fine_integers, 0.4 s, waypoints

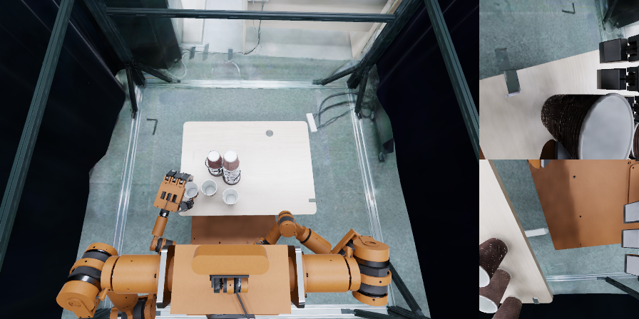R 73 -105 123, 71 10 -70, 20 -98 7, 104, tips -128 -35 145, -210 -152 119, -188 -184 116, -163 -211 102. L 335 246 121, -5 -14 -99, 87 49 -11, 68, tips -131 53 134, -167 137 126, -135 158 128, -108 182 117. Camera 78 -10 1463, 32 -1 -95, 0 -100 2
7321,-10480,12306,-28560,-3363,-12183,10363,-12844,-3451,14506,-21039,-15176,11900,-18786,-18358,11595,-16258,-21058,10237,33529,24585,12112,15570,26857,-2237,6767,-13102,5349,13420,-16739,13685,12556,-13477,15794,12827,-10826,18158,11669

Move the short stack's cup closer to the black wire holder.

7324,-10493,12298,-28560,-3371,-12185,10299,-12832,-3465,14500,-21039,-15177,11901,-18778,-18353,11601,-16195,-21014,10282,37711,24984,11686,15847,26809,-2335,6651,-13067,5307,13456,-16700,13662,12618,-13473,15791,12827,-10799,18130,11675
